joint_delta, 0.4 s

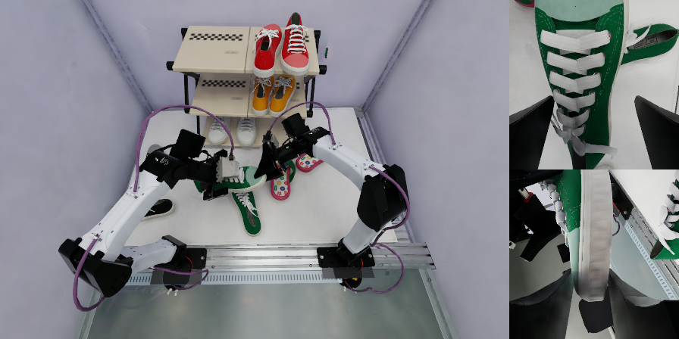R joints 29 100 80 -43 -64 36, 225 6 221, -26 88 -39, 2 -40 -92, 37. L joints -27 68 69 -59 32 54, 211 123 211, 15 -68 -72, -99 -5 -16, 87. Camera -113 16 849, 50 1 -86, -1 -100 -1

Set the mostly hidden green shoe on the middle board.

R500489506487479491463 L567506612309534593501
